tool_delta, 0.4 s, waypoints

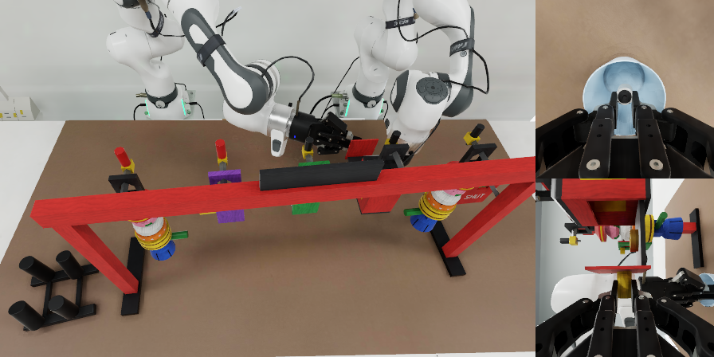R 227 609 549, 93 1 -36, -1 100 0, 19. L 363 805 574, -1 100 -1, -68 -1 -73, 17. Camera 876, 1 81 58, 100 -2 0

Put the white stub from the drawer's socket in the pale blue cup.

R500500500500500500481 L508500511501501503483
